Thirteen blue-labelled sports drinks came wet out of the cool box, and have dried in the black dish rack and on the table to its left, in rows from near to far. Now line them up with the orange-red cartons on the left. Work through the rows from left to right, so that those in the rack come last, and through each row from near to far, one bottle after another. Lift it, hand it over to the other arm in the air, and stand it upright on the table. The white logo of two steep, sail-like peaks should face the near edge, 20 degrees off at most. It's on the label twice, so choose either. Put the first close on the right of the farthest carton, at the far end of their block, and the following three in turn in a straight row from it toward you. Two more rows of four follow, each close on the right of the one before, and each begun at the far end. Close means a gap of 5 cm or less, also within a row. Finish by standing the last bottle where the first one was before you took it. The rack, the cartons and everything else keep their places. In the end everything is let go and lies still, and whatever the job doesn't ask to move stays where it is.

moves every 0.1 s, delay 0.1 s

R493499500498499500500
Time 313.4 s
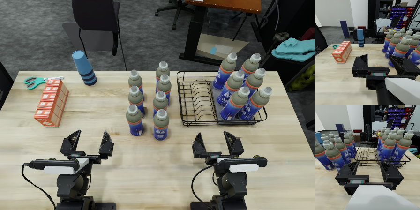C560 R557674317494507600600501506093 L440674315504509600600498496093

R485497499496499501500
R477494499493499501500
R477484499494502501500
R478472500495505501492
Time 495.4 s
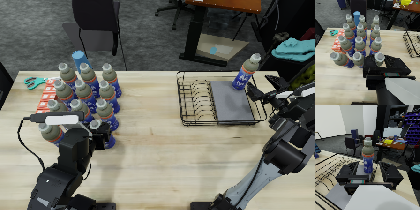C560 R618671382463499593593501537092 L447661317500554584600496503038

R499502499
R499502499
R499502499
R499502499
R499502499
R499502499
R494504511 L501504501499500499490
R490505523 L502507503497500499490
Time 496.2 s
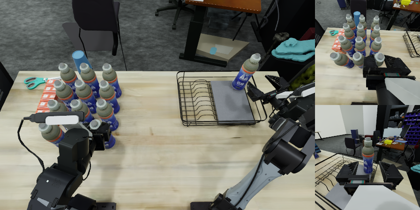C560 R618671382463498593593501537092 L447661317500554584600496503038

R486504534 L502509503496499499490
R487497540 L502511504495499499490
R492490537502502498500 L502509504496499499490
R496488533503502498500 L502508503497499499490
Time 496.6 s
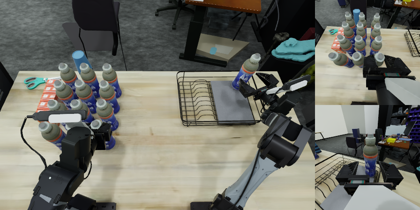C560 R611676391460500592592504540092 L447663318499557582600497503038

R500489526502503498500 L502505502498499498490
R501491522502503498500 L502504501
R502490515502502498489 L501505501498499498531
R504489510502502498489 L501507500498499499531
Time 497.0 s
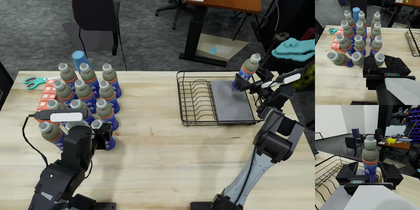C560 R609676399461500592592503539090 L447664318499558582600497504040

R504490506502502498488 L501508500497499499525
R505490505502501498493 L501515497494499500500
R504490505502501498460 L502511497493502500500
R503490505502501498460 L503505497493505500500
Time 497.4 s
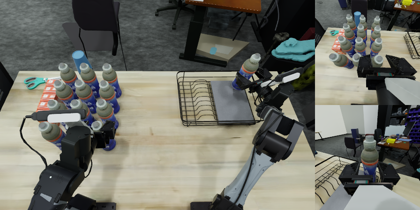C560 R609676400462500593593504538070 L447661319498554584600496505067

R501491503502500498460 L504497497492508500500
R500491503502500498460 L507491497492512500500
R499476500502500498460 L511488497492515500500
R498462497503500498490 L514490497491517500500
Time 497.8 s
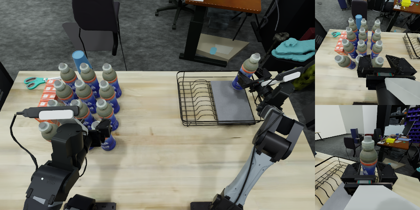C560 R610676401463501593593504537063 L444655319500554584600496503067

R497448494504500497490 L518492497490519500500
R496434492504500497490 L521491497490520500500
R495421489506499496490 L526492497490521500500
R495422490509499494490 L523500497491517500500
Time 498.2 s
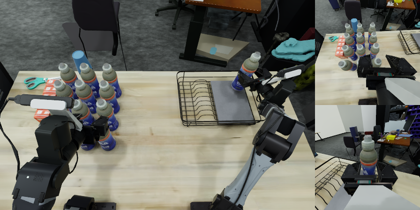C560 R610675400463506593593510536063 L446647318509557581599498490067

R496423492512499492490 L518508497493512499500
R497425493514499491490 L512514496492508499500
R497426493514499491490 L509515496492506499500
R497426493514499491490 L507514496492504499500
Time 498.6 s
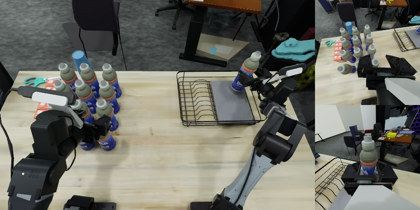C560 R610675400463508593593513536063 L449645319516558580598499481067

R497426493514499491490 L507514496492504499500
R497429493513499492490 L505510498495503498500
R496424491511499493490 L510499499496507499500
R489429489508499495490 L516493499497510500500
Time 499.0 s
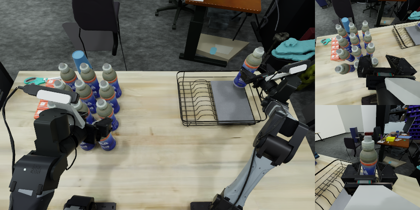C560 R610665400463503593593507536063 L450648318519563575597497478067

R484439489505498497490 L522486500498513500500
R476457490 L526490499498514501500
R467473492500498501490 L529494498498514501500
R458488494498497502490 L532497497498514501500
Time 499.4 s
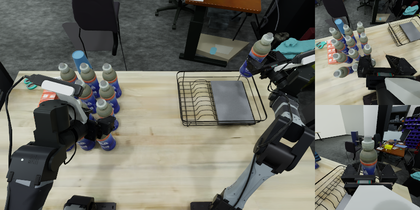C560 R606643397462497593593498538063 L455645319527566570595496468067

R453501495496498503490 L531497497498513501500
R455512495494499504490 L530498498498512501500
R460519496493501505490 L530500498498512501500
R464520496494502504490 L530501499498512502500
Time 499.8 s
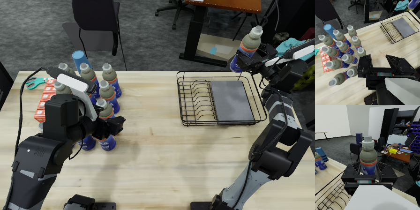C560 R589635395456495590590496544063 L464644319536567565589496455067

R465518496494503504490 L530501499498512502500
R465515494495502503490 L529501501498513502500
R463513493496502503490 L528502503498513502500
R463514490496502502490 L528503505498513502500
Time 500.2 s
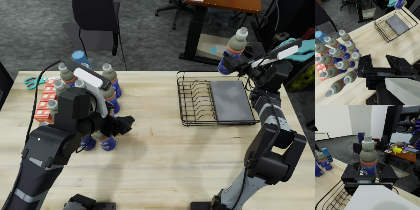C560 R576636393453497588589498547063 L472643320542569559583496445067

R464517490496502502490 L528504505498514502500
R464520489496502502490 L526505506498513502500
R466522488496503502490 L524505507498513501500
R466524488495503502490 L522505506498512501500
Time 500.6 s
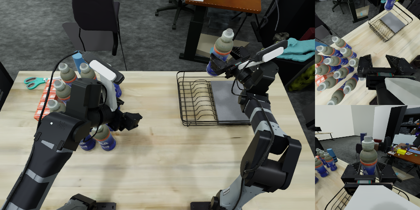C560 R562635389451496587587498549063 L478645324547571552577496436067

R466524488495503502490 L520505505499511501500
R467523487495503502490 L515503500499508501500
R467524487495502502490 L511502497500505501500
R468525485495502502490 L508500496500504500500
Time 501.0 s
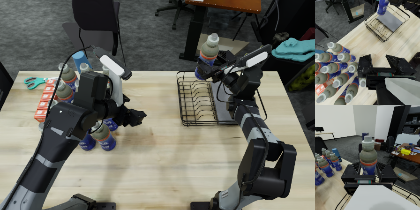C560 R548636384449496586586498551063 L482646327550572547571496430067

R468526485495503502490 L506500496
R469528483495503502490 L505500497
R470529482495503502490 L505500497
R472530481494503501490 L504501497
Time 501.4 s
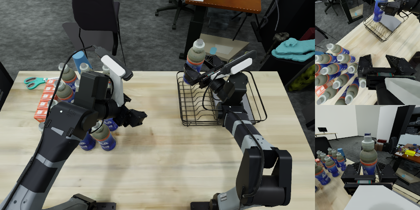C560 R535638378446495584584498554063 L483646327551572546570496429067

R473531480494503501490 L503502498
R473531479495503501490 L502501499
R473532479495502501490 L501502499
R473535479494502501490
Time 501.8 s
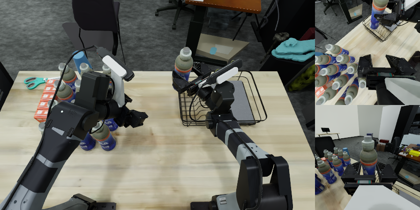C560 R523640370444495583583499556063 L484646326552572546569496428067

R474536478494503500490
R478536480494503500490
R479537479494503500490
R480538478495503500490
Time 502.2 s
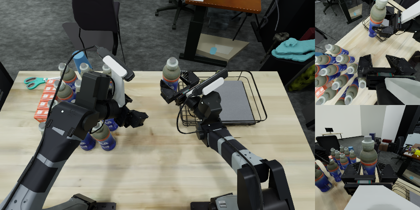C560 R511644362441495581581499559063 L484646326552572545569496428067

R483539479494503500490
R482542478494503499490
R483542478494503499490
R486541479494503499490
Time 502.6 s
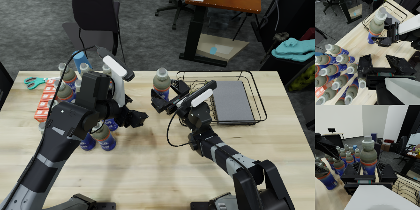C560 R502649355439494579579499561063 L484646326552572545569496428067

R489540482494503499490
R493539486494504498490
R496539489493504498490
R498540491492504497490
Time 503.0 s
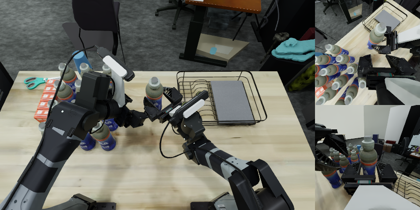C560 R496652348438492578578499562063 L484646326552572545569496428067

R499541493492504497490
R500540494492504497490
R500539494493503497490
R500542494492503496490
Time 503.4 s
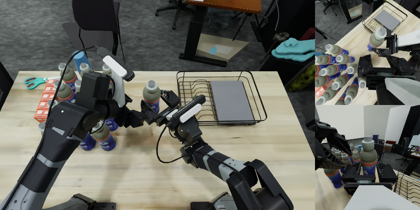C560 R494653346438491578578499562063 L484646326552572545569496428067

R499544495491503496490
R499545495491502496490
R501544497491502496490
R503543498491503496490
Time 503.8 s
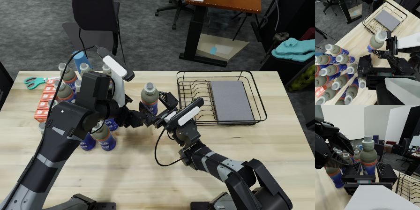C560 R492653344438490578578500563063 L484646326552572545569496428067

R504542499491503495490
R504541499491503496490
R504541499491503496490
R504541499491503495490
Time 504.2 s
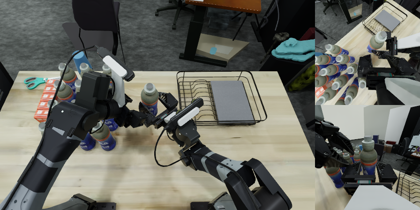C560 R492654344438491578578500562063 L484646326552572545569496428067

R503536499492502496490
R502521499495501497490
R501507500
hold
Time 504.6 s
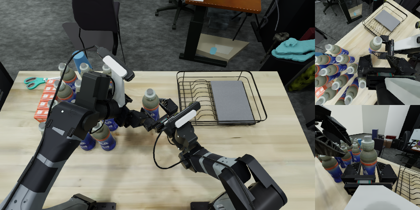C560 R493664343440499580580501560063 L484646326552572545569496428067

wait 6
R499498499
R499498499
R499498500
R500498500 L508498509501500499500
R500498500 L516498518
R500498500 L523498526502499498500
R500498500 L525497531502498498500
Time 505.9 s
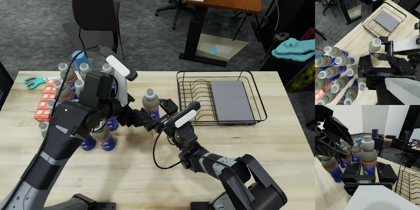C560 R493664343440500580580501560063 L487647328553572545568496426067

L522494528502497498500
L520491526503497498500
R500498500 L515492523502497499500
L512492520502497499500
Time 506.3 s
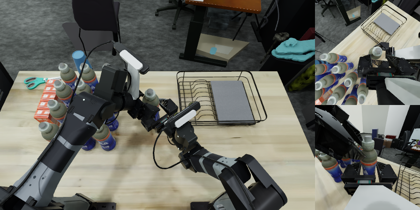C560 R493664343440500580580501560063 L494649335554572544567495426067

L507492516502498499500
L504491512503498499500
L503490511503498499496
L503490510503498499500
